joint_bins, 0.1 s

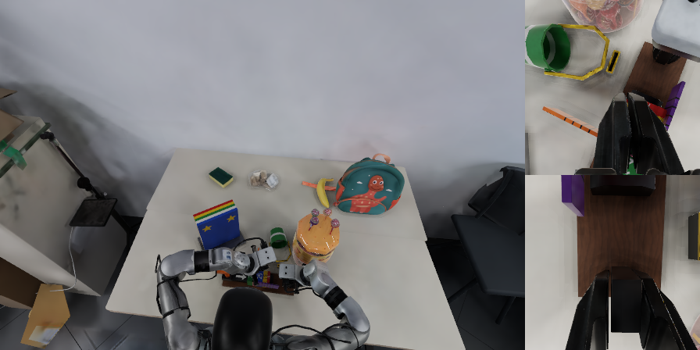R joints -49 -66 43 -11 17 35 63, 257 -137 25, 2 42 -91, 100 -4 0, 14. L joints -100 46 -77 -13 -96 47 11, 281 -48 108, 28 -58 -76, -93 -36 -7, 0. Camera -78 -38 1030, 64 3 -77, 8 -100 3

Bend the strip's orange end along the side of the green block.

128 128 128 128 128 128 128 0 118 111 126 156 150 142 97 0
